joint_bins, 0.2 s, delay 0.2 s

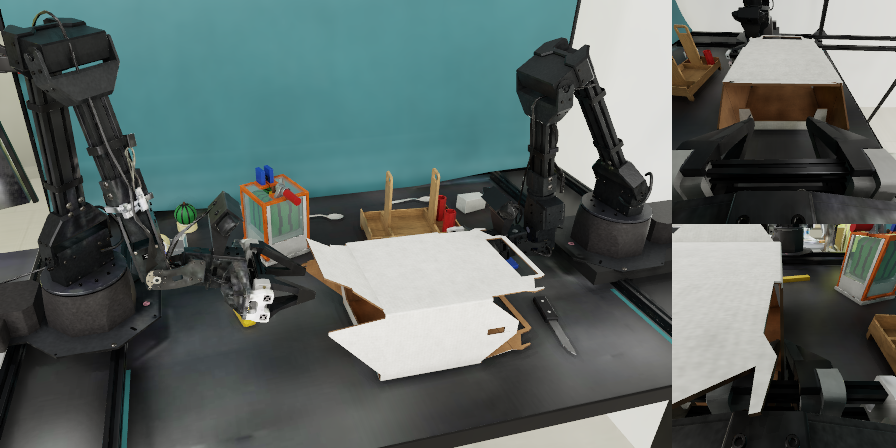R joints 6 35 66 8 -91 1, -17 -98 47, 1 99 -15, 100 -1 0, 2. L joints -45 4 70 -49 -66 11, -114 150 129, 1 -97 -23, -100 -1 3, 60. Camera -811 277 627, 84 -21 -49, -24 -97 0

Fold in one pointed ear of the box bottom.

128 128 128 128 128 128 0 142 135 134 144 119 121 255
